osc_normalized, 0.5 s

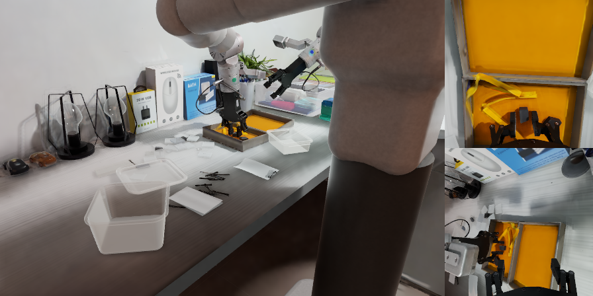R 434 -282 126, 46 61 -64, 16 -77 -62, 70. L 437 -99 27, 0 -17 -99, -100 -3 1, 25. Camera -161 605 361, 62 -68 -39, -73 -68 0

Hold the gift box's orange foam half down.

[-0.128, -0.114, -0.250, -0.024, 0.275, -0.138, -1.00, 0.000, 0.000, 0.000, 0.000, 0.000, 0.000, 0.28]
